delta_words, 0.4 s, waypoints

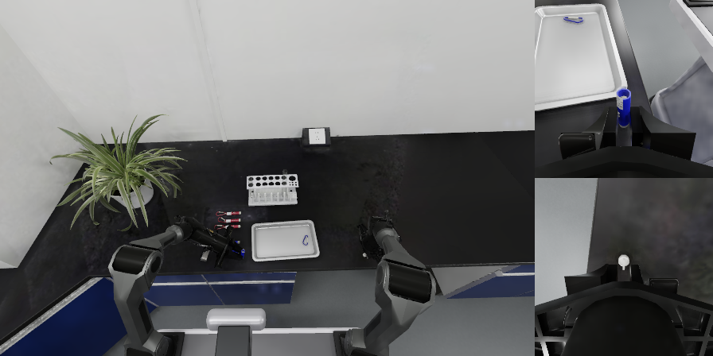R 352 886 356, 13 99 3, -24 0 97, 14. L -131 875 351, 74 65 -16, -16 -6 -99, 12. Camera 921, -2 77 63, 100 3 0

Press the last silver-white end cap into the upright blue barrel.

R left 2 down 8 tipaway 0 open 1 L right 0 tipaway 0 close 12
